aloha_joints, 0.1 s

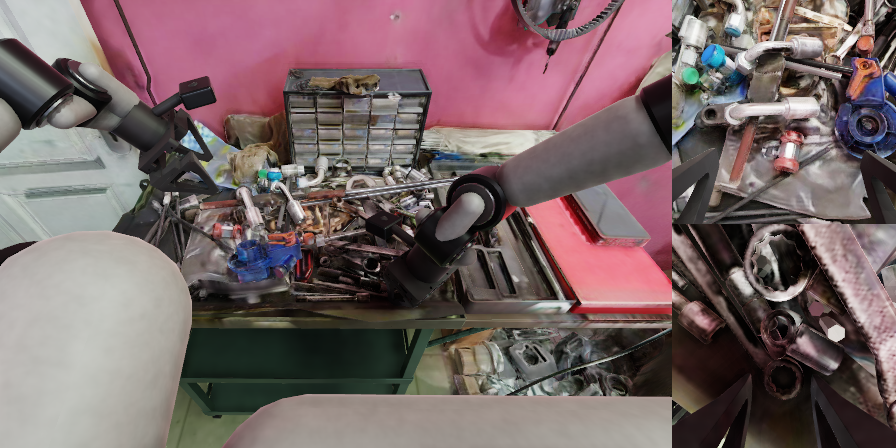R joints -96 26 -116 -101 113 24 11, 372 -49 33, 12 21 -97, 67 -74 -8, 37. L joints -6 77 18 -128 29 42 -76, 495 266 188, 20 -54 -82, -94 -34 0, 89. Torso joints 539. Base. Camera 65 61 505, 70 0 -71, 1 -100 0
[-0.099, 1.337, 0.322, -2.235, 0.502, 0.726, -1.333, 0.99, -1.669, 0.461, -2.021, -1.770, 1.976, 0.427, 0.196, 0.42, 0.539, 0.000, 0.000, 0.000]

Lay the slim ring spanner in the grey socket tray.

[-0.099, 1.337, 0.322, -2.235, 0.502, 0.726, -1.333, 0.99, -1.667, 0.451, -2.023, -1.760, 1.976, 0.426, 0.196, 0.34, 0.539, 0.000, 0.000, 0.000]
